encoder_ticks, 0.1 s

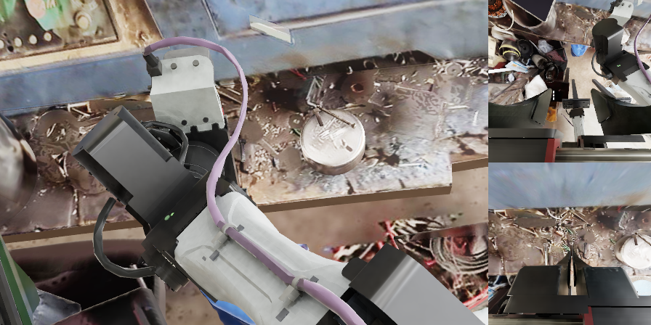R joints 32 118 73 -6 30 32, 445 47 21, 73 -13 -67, -19 -98 -1, 3. L joints 11 84 110 -86 6 10, 274 189 307, 50 -2 -87, -3 -100 0, 87. Camera 140 -43 714, 39 8 -92, -24 -95 -18
2414,3387,2881,1976,2389,2412,3,2170,3007,3297,1066,2120,2166,87

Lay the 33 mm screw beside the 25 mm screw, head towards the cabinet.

2411,3396,2878,1971,2385,2411,0,2170,3007,3297,1066,2120,2166,87
